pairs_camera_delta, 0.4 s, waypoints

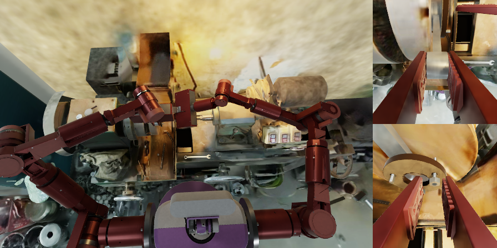R -92 -49 982, -77 13 63, -6 -99 13, 17. L -131 -5 902, 1 30 95, 100 -5 0, 16. Camera 1105, -1 -38 -92

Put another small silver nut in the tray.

R: position x=-9 y=+1 z=+12 rotation rx=-0.1 ry=-0.5 rz=+0.1 grip=-1 | L: position x=+0 y=+0 z=+0 rotation rx=+0.0 ry=-0.1 rz=-0.1 grip=-16
